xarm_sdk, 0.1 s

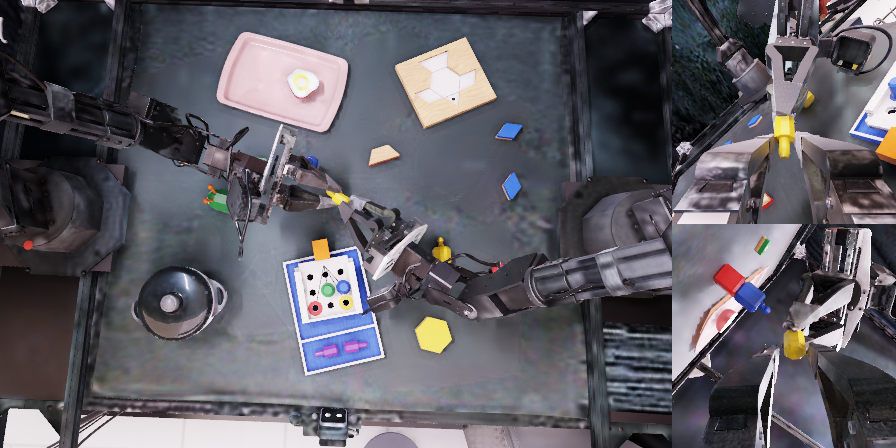R 19 -12 109, 56 80 -22, -42 50 75, 21. L 34 15 105, -27 -94 -21, -72 34 -60, 16. Camera -104 4 708, 15 1 -99, 4 -100 0
right.set_servo_cartesian([19.1, -11.9, 108.9, 106.1, 38.3, 155.0])
right.set_gripper_position(254)
left.set_servo_cartesian([34.2, 15.1, 105.3, -108.9, -50.6, 178.8])
left.set_gripper_position(199)

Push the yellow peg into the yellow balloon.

right.set_servo_cartesian([18.1, -11.6, 109.5, 106.1, 38.3, 155.0])
right.set_gripper_position(57)
left.set_servo_cartesian([34.9, 15.6, 104.5, -108.9, -50.6, 178.9])
left.set_gripper_position(14)
